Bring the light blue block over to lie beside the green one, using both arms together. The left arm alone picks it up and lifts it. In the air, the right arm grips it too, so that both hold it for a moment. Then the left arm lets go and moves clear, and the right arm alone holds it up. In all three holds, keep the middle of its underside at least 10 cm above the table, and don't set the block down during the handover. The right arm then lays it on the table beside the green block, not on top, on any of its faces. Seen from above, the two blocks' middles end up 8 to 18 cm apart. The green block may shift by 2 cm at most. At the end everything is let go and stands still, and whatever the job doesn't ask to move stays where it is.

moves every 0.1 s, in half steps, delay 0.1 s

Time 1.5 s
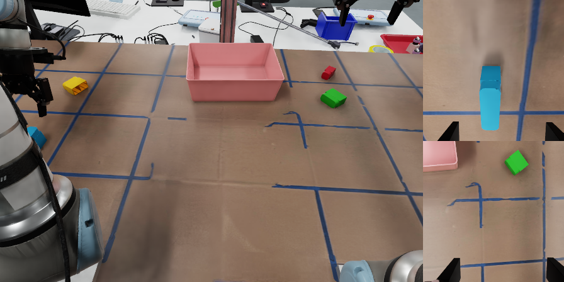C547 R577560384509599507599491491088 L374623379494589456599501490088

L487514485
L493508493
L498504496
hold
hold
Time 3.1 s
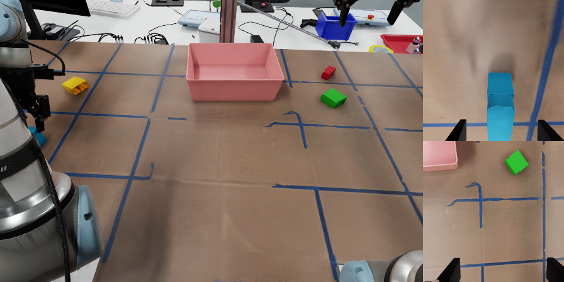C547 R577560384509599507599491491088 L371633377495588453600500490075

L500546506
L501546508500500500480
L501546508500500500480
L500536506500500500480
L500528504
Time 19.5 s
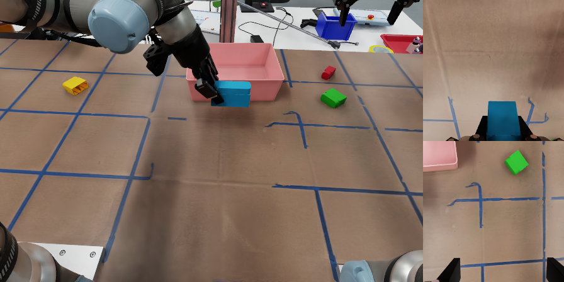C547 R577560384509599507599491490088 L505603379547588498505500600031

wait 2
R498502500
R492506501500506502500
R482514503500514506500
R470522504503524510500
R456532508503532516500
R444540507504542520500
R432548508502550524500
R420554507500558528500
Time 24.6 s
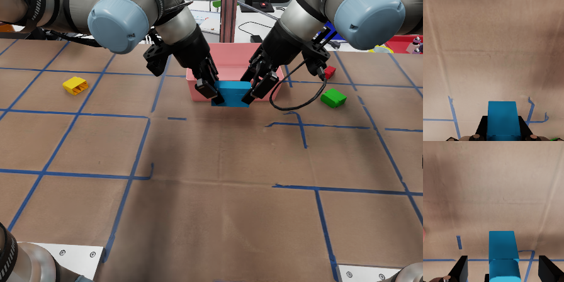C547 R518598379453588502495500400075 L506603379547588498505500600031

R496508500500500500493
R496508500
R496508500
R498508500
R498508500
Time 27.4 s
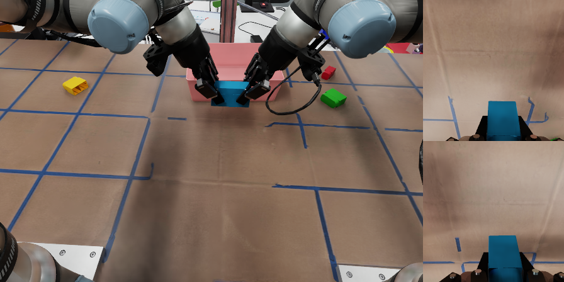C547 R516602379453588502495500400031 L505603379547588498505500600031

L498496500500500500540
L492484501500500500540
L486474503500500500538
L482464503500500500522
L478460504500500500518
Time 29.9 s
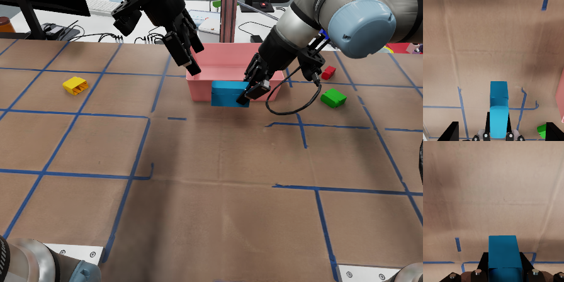C547 R516602379453588502495500400031 L494580380547588497505500600088

hold
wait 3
R515508515
R557526556502500498490
R621556608
R698590658500500496490
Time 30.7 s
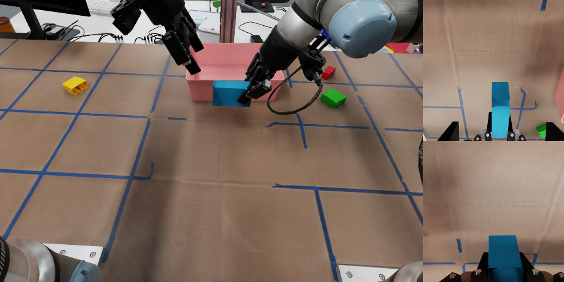C547 R517602380453588502495500400031 L494580380547588498505500600088

R676582636
R729604650
R675580606
R722602612
R671578580
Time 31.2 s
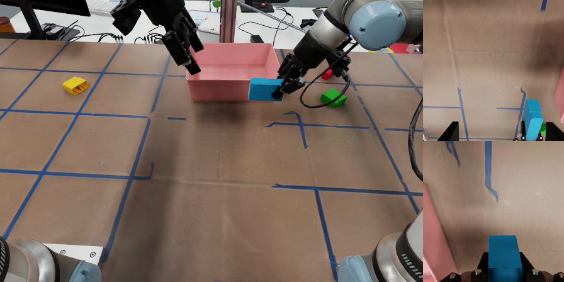C547 R546615402454589502495500400031 L494580380547588498505500600088

R709596581
R717598570500500502490
R695590556
R646568538
R592544523
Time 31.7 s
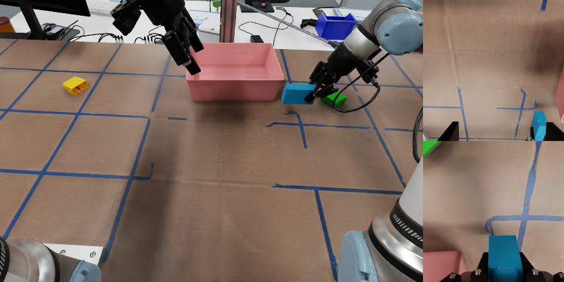C547 R576629414454589502495500400031 L494580380547588498505500600088

R549524510
R524512504
R512506501
R506504502
R504502502
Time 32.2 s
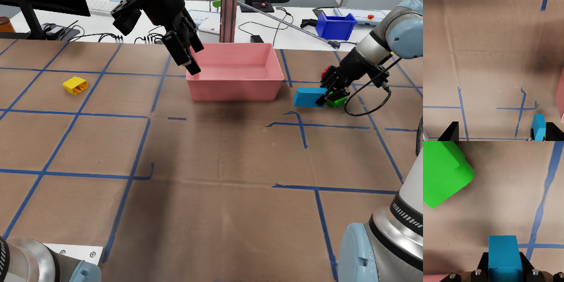C547 R584633416454589502495500400031 L494580380547588498505500600088

hold
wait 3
R498512498
R498524498
R498536498
R498544498
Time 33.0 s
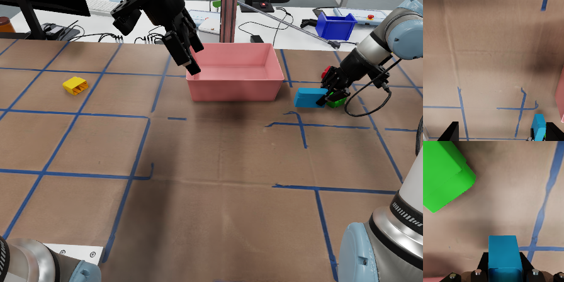C547 R585633416454589502495500400031 L494580380547588498505500600088

R498548498
R498548498
R498538498
R498528498
R498518500500500502529
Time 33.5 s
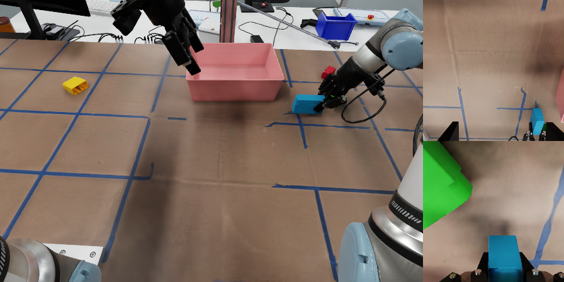C547 R585640416454589502495500400031 L494580380547588498505500600088

R498512500500500502529
R498508500500500502529
R500504500500500500529
R506490500500500500525
R512478499500500500508
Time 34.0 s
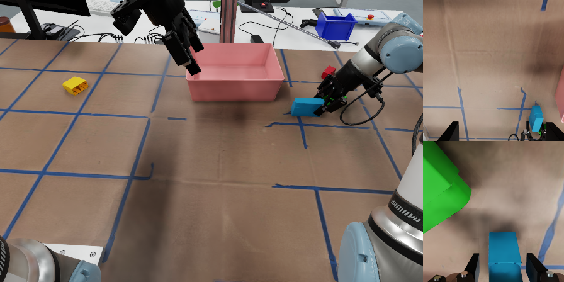C547 R584642416453588502495500400056 L494580380547588498505500600088

R518468499
R522458498
R520460498
R520458498502500500527
R520458500502500500527
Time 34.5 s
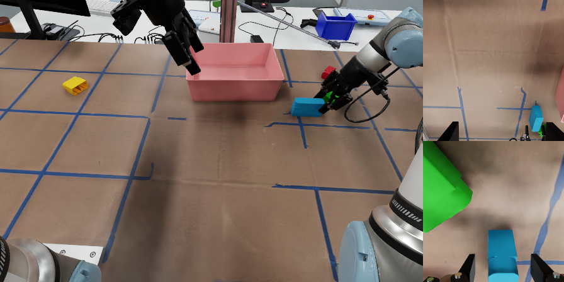C547 R587638416453588502495499400060 L494580380547588498505500600088

R522456500502500500527
R524454500500500500527
R524452500500500500514
R524452500
R524450500
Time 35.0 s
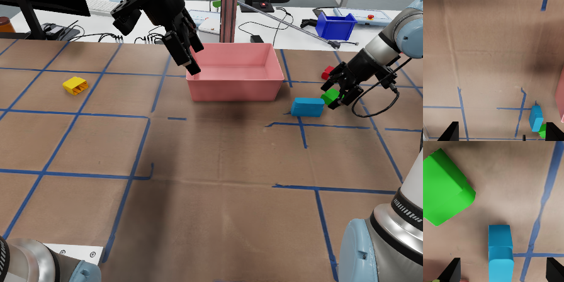C547 R590632416453588502495500400087 L494580380547588498505500600088

R524450500
R520460500
R514470499
R508482499
R504488500
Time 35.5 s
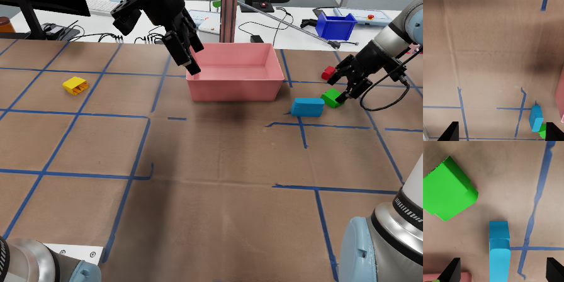C547 R593627415453588502495499400087 L494580380547588498505500600088

R502492500
R502494502
R500494502
R500496502
hold
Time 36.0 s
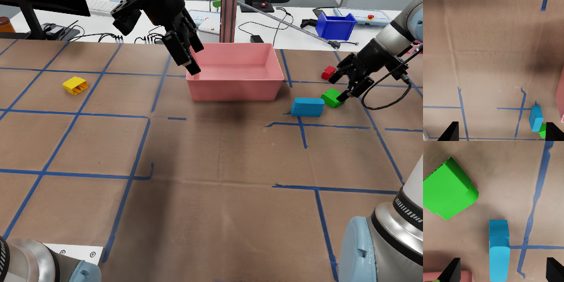C547 R593626415453588502495500400087 L494580380547588498505500600088

hold
hold
hold
hold
hold
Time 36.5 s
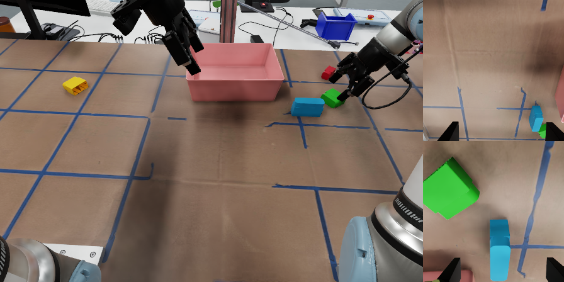C547 R593625416453588502495500400087 L494580380547588498505500600088

hold
hold
hold
hold
hold
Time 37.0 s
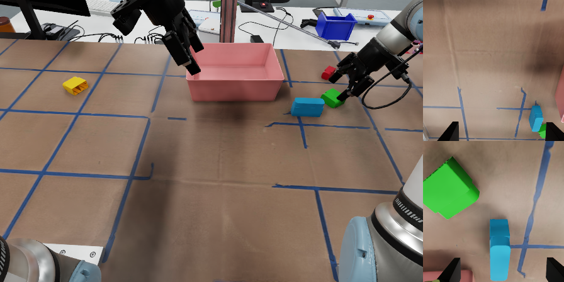C547 R593625416453588502495500400087 L494580380547588498505500600088

hold
hold
hold
hold
hold
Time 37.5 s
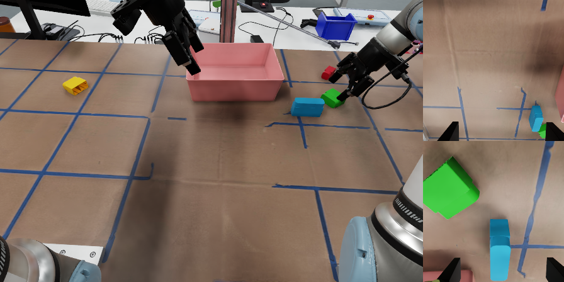C547 R593625416453588502495500400087 L494580380547588498505500600088

done
